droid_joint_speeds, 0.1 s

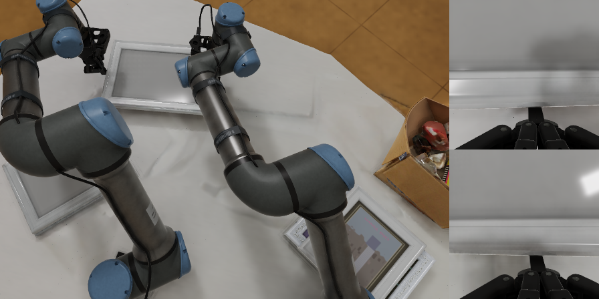R joints -52 -144 -47 -80 102 -63, 701 192 77, -13 15 -98, 98 19 -10, 0. L joints -49 -129 -72 -79 84 119, 625 574 76, -7 -20 -98, -98 -19 11, 1. Camera 125 -14 1148, 30 9 -95, 28 -96 0

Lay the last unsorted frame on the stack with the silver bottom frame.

[0.04, 0.03, -0.03, -0.02, 0.00, -0.07, 1.00, 0.07, 0.10, -0.13, 0.01, 0.00, -0.01, 0.99]
